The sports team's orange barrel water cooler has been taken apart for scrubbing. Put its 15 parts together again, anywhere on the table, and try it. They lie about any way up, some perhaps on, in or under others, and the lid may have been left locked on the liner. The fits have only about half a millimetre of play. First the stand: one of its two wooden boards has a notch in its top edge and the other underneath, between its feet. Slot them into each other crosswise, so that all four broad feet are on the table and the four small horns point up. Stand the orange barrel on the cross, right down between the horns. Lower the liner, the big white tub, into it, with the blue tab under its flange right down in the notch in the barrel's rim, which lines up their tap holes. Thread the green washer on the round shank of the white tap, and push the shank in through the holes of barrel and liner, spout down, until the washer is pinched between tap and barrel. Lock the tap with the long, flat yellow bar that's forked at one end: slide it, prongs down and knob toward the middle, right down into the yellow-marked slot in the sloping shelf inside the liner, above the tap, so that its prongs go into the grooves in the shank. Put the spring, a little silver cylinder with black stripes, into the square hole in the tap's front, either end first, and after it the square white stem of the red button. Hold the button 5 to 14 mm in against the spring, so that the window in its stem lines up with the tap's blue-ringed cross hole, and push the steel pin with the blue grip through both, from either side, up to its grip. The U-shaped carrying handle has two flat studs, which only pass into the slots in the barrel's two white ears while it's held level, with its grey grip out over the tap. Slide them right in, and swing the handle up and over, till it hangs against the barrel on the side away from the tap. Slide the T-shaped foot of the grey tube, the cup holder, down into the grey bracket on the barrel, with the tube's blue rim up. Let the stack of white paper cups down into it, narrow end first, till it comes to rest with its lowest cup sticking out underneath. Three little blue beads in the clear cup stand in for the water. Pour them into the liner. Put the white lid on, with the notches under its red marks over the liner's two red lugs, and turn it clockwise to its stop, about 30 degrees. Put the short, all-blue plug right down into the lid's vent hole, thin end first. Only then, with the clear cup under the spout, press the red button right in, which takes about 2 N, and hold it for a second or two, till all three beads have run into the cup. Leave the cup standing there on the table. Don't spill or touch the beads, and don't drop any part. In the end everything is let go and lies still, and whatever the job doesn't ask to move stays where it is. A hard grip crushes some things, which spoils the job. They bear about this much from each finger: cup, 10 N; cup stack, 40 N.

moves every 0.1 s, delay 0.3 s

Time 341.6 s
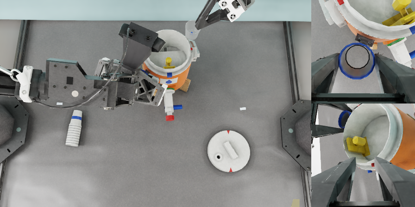C574 R522636334425557467516565575020 L492657311521586547590502456039

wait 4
L500506500
L500509500
L500509500
L501507500
L501508500
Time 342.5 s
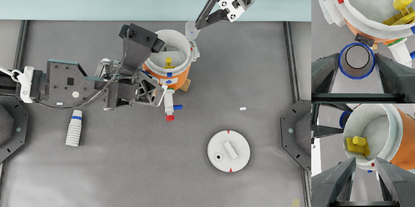C574 R522636334425557467516565575020 L492659311521586547590502457039

L500508500
L500507500500499500490
L500507500
L500508500
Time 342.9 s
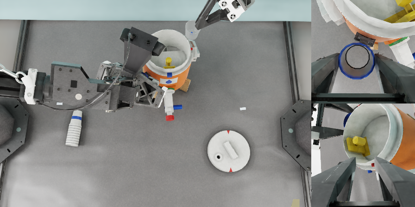C574 R522636334425557467516565575020 L492662311521586547590502457039

L500507500
L500503500
hold
hold
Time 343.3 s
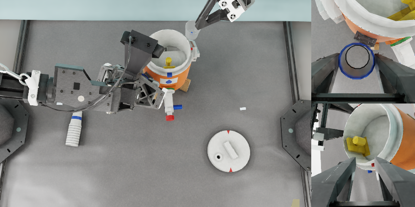C574 R522636334425557467516565575020 L492664311520586548590502457039

hold
L500501500499500500522
L500501500499500500522
L500501500499500501518
hold
L500498501
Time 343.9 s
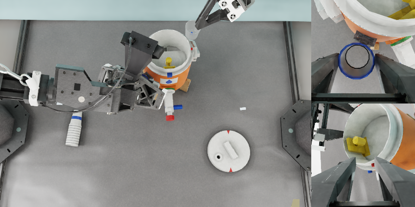C574 R522636334425557467516565575020 L492664311521586547590502457056

L501497501
L501498501
L501497502
L501497501
